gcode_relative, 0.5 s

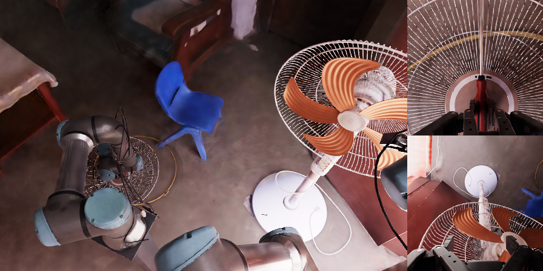R 373 -352 1071, 49 1 -87, -2 100 0, 88. L 341 739 34, -1 0 -100, 60 80 -1, 26. Camera -142 -61 1676, 49 23 -84, 42 -91 0

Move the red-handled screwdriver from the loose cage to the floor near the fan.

T2 G91 G1 X-8.3 Y-50.5 Z84.4 A0.0 B0.0 C0.0 S0.0
